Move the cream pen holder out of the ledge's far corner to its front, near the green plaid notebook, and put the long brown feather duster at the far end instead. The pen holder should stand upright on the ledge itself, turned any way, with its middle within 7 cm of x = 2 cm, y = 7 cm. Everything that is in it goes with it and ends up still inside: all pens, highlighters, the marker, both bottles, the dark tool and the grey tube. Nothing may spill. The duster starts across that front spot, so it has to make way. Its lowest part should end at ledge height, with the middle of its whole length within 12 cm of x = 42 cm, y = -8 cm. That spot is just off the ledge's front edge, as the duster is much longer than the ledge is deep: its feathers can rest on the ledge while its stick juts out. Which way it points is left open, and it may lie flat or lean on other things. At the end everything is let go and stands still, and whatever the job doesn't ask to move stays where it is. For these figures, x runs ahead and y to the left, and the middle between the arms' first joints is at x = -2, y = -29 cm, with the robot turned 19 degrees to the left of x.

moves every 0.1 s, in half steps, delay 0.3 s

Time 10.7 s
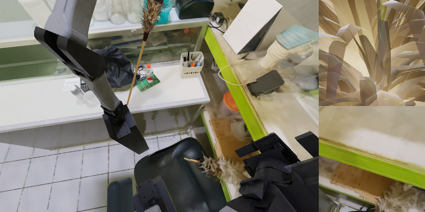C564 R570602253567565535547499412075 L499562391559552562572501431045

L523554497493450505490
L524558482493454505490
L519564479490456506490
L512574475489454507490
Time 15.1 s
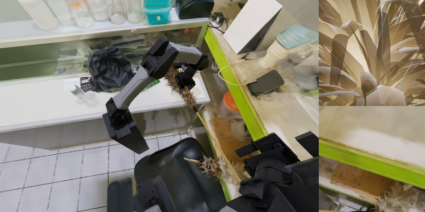C564 R570602253567565535547499412075 L536673356478597496589522541045

L505554507
L502552508
L495552504
L494548503
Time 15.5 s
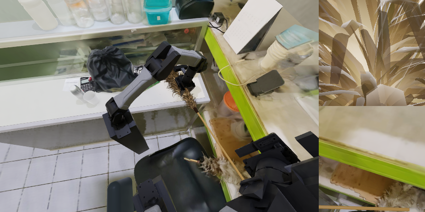C564 R570602253567565535547499412075 L538681358479598492588522542045

L494546503
L494546503
L494548503
L493546505496500502490
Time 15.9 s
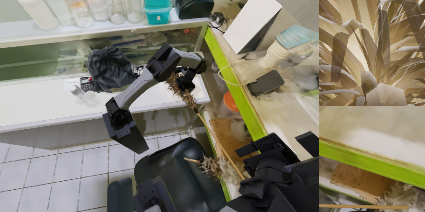C564 R570602253567565535547499412075 L539685358480598491588522542045

L493540505
L493534505
L492530502
L492528502
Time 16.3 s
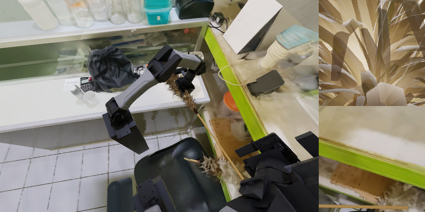C564 R570602253567565535547499412075 L539688358480597491588522542045

L492528502
L490528501
L490524501
L493516500
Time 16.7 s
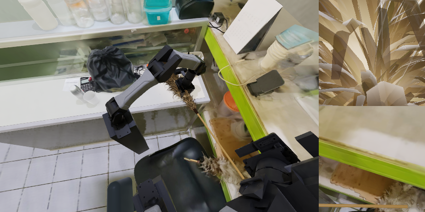C564 R570602253567565535547499412075 L540688359480598491588522543045

L496508500
L497506498
L498504499
L498504499
